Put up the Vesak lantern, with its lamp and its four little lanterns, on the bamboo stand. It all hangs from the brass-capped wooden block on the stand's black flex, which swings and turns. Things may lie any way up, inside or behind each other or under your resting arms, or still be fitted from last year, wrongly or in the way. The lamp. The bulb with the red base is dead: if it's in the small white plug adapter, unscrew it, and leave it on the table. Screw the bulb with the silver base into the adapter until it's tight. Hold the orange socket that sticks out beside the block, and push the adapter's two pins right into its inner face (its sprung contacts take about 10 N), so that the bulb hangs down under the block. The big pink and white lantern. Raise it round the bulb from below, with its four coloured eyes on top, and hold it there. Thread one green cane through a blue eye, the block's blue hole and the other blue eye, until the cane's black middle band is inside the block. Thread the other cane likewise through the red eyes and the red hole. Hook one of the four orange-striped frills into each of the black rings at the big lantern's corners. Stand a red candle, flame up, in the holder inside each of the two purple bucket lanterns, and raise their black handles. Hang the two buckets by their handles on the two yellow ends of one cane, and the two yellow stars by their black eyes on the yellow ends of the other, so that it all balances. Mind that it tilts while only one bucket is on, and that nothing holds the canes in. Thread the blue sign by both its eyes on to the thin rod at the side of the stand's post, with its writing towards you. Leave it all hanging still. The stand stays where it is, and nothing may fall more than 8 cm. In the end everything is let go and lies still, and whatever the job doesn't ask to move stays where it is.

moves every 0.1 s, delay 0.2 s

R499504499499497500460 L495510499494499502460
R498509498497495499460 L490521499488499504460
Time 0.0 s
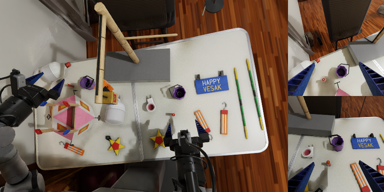C577 R507686246489556582599499514104e523625126 L375657294524557578595502469103e358644184

R498512498497493498460 L487526500484499505460
R497513499497492498463 L486527499483499505463
R498513498496492498475 L487527499483499505475
R497513498496492499490 L487528499483499505490
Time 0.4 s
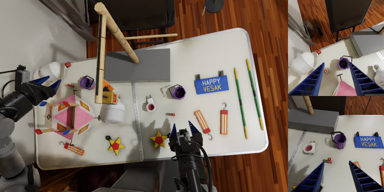C577 R505690245482560578597498524040e531625130 L369668293518576563595503470039e355640192

R497513498496492499500 L486528500483499505500
R497514498496492498500 L485528499483498505500
R497513498496492498500 L486528499483498505500
R497513498496492498500 L487528499483499505500
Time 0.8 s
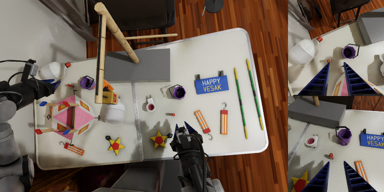C577 R504696244474565572594498535034e540625135 L363679292510590543596503472034e353635203

R498508499498495499500 L492516499490499503500e496487517
R498507499498496500500 L492514499492499503500e496487514
R497508498498495500500 L491516499490499503500
R498508499498495499500 L492516499490499503500
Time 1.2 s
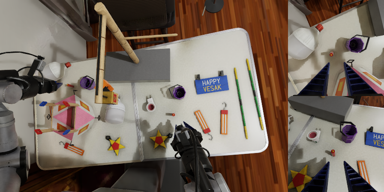C577 R504699243470568568591499541034e545625139 L360686292505595530596503473034e353631211

R498506499499497499500 L494510500493500502500
R499504499499498499500 L496509499494500502500
R499504499499498499500 L497508499495500502500
R499504499499498500500 L498508499496500501500e499491508
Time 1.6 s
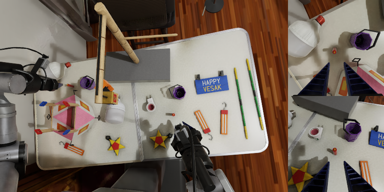C577 R503701243468569565589498546034e548624142 L357691292501598520596504473034e354628217

R499504499499498500500 L498507499496500501500e498491508
R499503500 L495505499496499502500
R499502500499498500500 L497505500497499501500
R499503499 L498505500497500501500
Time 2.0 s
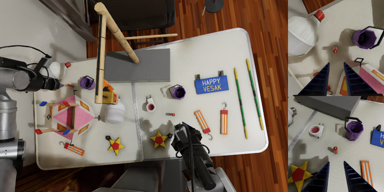C577 R503702243467570563588499548034e550624144 L356694292499599514596504473034e355626220

R500503499 L499505500497500501500
R499502499 L500502501
hold
hold
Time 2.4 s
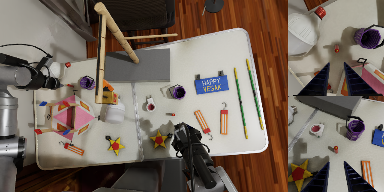C577 R503703242466570562587499549034e550625145 L355695292498599511596505474034e356625222

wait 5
R496508508500499499500 L501512501
R491516515 L501524502499500502500
R490518516 L501528501
R492516513 L500522502
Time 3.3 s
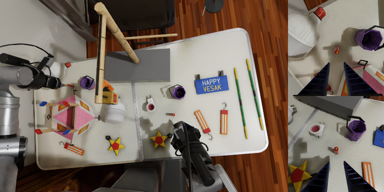C577 R501706245466571562587498550034e549627147 L355700292497599510596506474034e358625223

R496510508 L499514501500500501500
R497508506 L499511501
R496508506 L500511502
R496508506 L499511501
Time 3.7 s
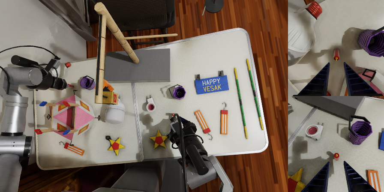C577 R499711249466571562587498550034e547633152 L355707293496599510596507473034e361627225

R498504504 L500506501
R499504503 L500505501
R498504503 L500505501
R498504503 L500506500
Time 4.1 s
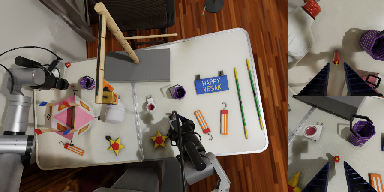C577 R498713251466571562587498550034e545635154 L355710293496599510596507473034e362627225

R498504504 L499506501
R498504504 L500506501
R498503503 L500505501
R499502502501500500494 L500503501500500500494
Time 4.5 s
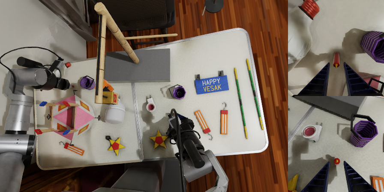C577 R497715253466571562587498550034e544636155 L355713293496599510596507473034e363627226

R500501501500500500494 L500501501500500500494
R500501499500500500488 L500500500500500500488
R500500500500500500488 L500500500500500500488
R500500499500500500488 L500500500500500500488
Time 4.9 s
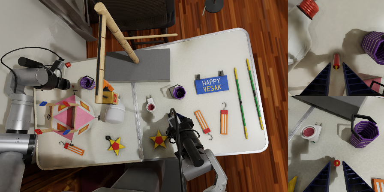C577 R497715254466570562587498550026e544637155 L355713293496599510596507473025e364627227

R500500499500500500489 L500500500500500500489
R500500499500500500491 L500500500500500500491
R500500499500500500492 L500500500500500500492
R500500499499500500495 L500500500500500500495
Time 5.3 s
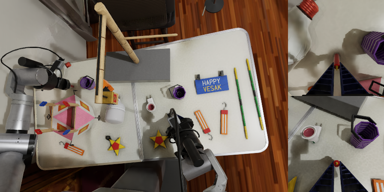C577 R497715254466570562587498550014e544637155 L355713293496599510596507473013e364627227

R500500499499500500495 L500500500500500500495
R500500499500500500504 L500500500500500500504
hold
hold
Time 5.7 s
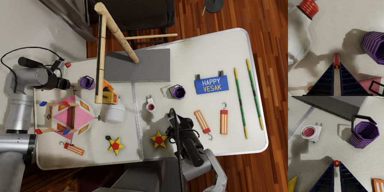C577 R497715254466571562587498550013e544637155 L355713293496599510596507473013e364627227

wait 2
R500487500 L500488500
R500474500 L500476500
R502461509500499500500 L504466504501502501500
R504456514500498500500 L511463505500505501500
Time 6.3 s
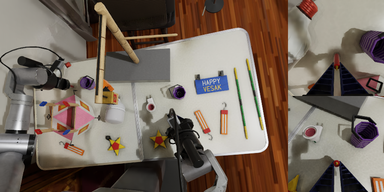C577 R497709253466571561586498550013e547635156 L356707293495599509596507472013e363626226

R506461525501496499500 L521470506500506500500
R507470528500495499500 L527477507500506499500
R508475530500496499500 L529483505499506499500
R508487531501496500500 L530489504500505498500
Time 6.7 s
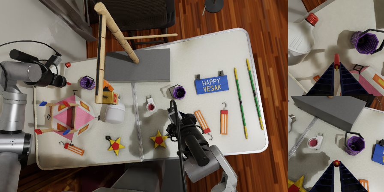C577 R499697260463572559584499554013e553632162 L362697294496600508594507466013e362625227

R509498530501497500500 L528495502500505498500
R509503526500498499500 L524498500500504498500
R505503521500498500500 L519497501501503498500e499497502
R504502514 L513498501e496495501
